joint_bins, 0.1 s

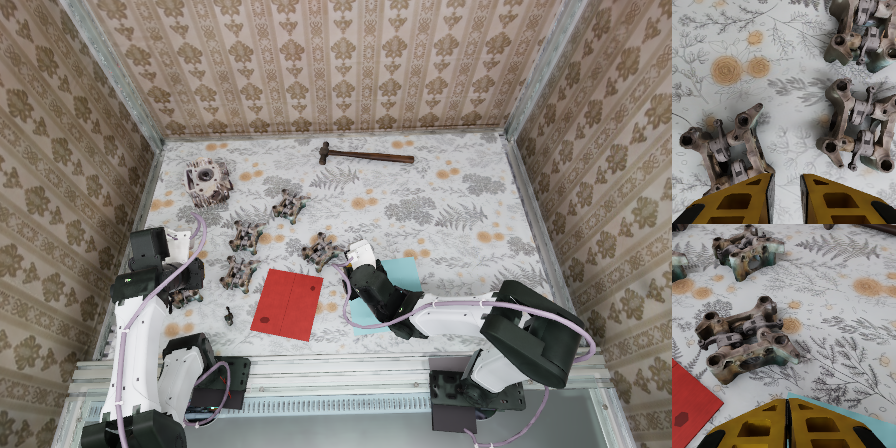R joints 60 86 29 24 26 16, 251 -18 100, 76 43 -49, 49 -87 -1, 0. L joints 18 43 37 -52 5 9, 197 349 137, 52 6 -85, 12 -99 0, 13. Camera -152 -30 946, 52 6 -85, 7 -100 -3

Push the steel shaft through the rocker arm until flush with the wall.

128 128 128 128 127 129 0 130 128 128 128 129 128 34
